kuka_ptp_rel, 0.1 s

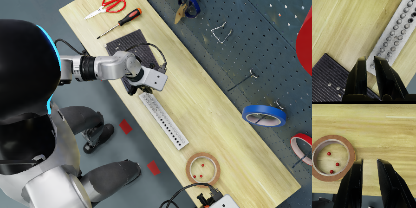R joints -6 -36 -20 9 16 36 33, 264 -324 102, 70 7 -71, 10 -99 -1, 17. L joints -37 16 -28 4 24 60 -49, 282 53 58, 28 -33 -90, -82 -57 -4, 11. Camera 144 -193 873, 15 23 -96, 85 -53 0

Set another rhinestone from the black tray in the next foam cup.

R: GRIP(16.6)
L: PTP_REL {A1 -2.76, A2 0.50, A3 -1.34, A4 6.42, A5 0.17, A6 -1.25, A7 0.11}
L: GRIP(10.2)
